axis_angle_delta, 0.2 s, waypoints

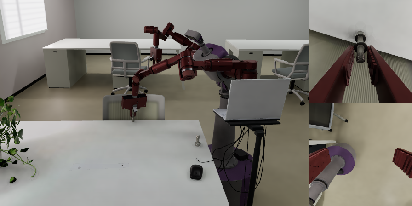R 289 -415 283, 2 3 -100, -5 -100 -3, 92. L 590 -60 52, 1 -33 -95, 100 2 1, 18. Camera 1087 1738 816, -32 -88 -34, -94 34 0

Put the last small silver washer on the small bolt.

right position: 0.0 0.0 0.0; rotation: -0.83 0.01 0.56 0.1
left position: 0.0 -0.1 -1.6; rotation: 1.00 0.00 0.01 5.3; gripper: 0.4
